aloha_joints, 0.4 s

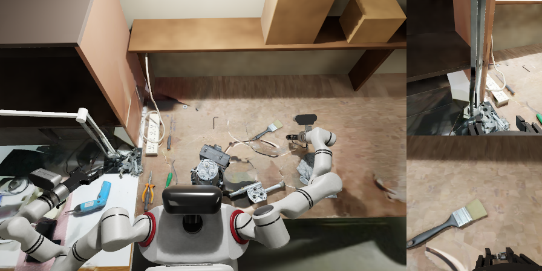R joints 33 64 -104 -42 -94 -60 154, 476 -503 62, 47 4 -88, 7 -100 0, 29. L joints 24 -80 18 103 72 106 -143, 234 423 267, 74 -30 -60, -37 -93 1, 63. Camera -101 -35 1204, 46 0 -89, -2 -100 -1
[0.418, -1.399, 0.319, 1.793, 1.261, 1.847, -2.504, 1.00, 0.578, 1.122, -1.823, -0.729, -1.634, -1.049, 2.696, 0.46]

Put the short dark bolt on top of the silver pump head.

[0.418, -1.399, 0.319, 1.793, 1.261, 1.847, -2.504, 1.00, 0.430, 1.038, -1.784, -0.999, -1.596, -1.091, 2.711, 0.00]
